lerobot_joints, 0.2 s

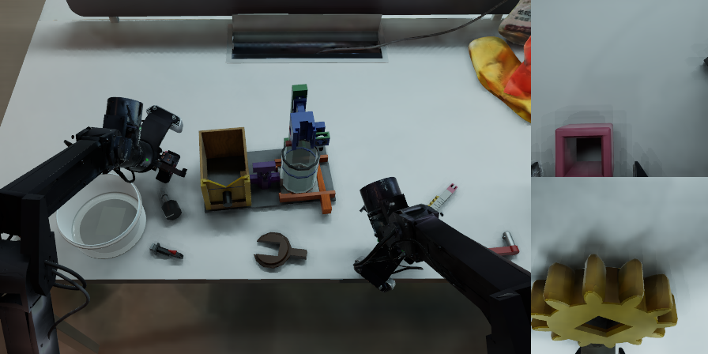R joints 19 104 62 -31 27 -120, 378 -247 17, 38 -33 -86, 67 74 1, 14. L joints -4 123 90 -28 9 19, 514 246 22, 45 -19 -87, -40 -92 0, 40. Camera -4 -5 852, 51 4 -86, 6 -100 0
{"right_j1.pos": 19.0, "right_j2.pos": 103.5, "right_j3.pos": 62.4, "right_j4.pos": -31.3, "right_j5.pos": 26.6, "right_j6.pos": -120.5, "right_grip.pos": 16, "left_j1.pos": -3.7, "left_j2.pos": 123.1, "left_j3.pos": 90.0, "left_j4.pos": -27.6, "left_j5.pos": 9.1, "left_j6.pos": 18.5, "left_grip.pos": 46}

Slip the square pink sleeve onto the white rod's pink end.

{"right_j1.pos": 19.0, "right_j2.pos": 103.5, "right_j3.pos": 62.4, "right_j4.pos": -31.3, "right_j5.pos": 26.6, "right_j6.pos": -120.5, "right_grip.pos": 0, "left_j1.pos": -3.9, "left_j2.pos": 124.1, "left_j3.pos": 90.3, "left_j4.pos": -26.4, "left_j5.pos": 8.8, "left_j6.pos": 18.2, "left_grip.pos": 46}
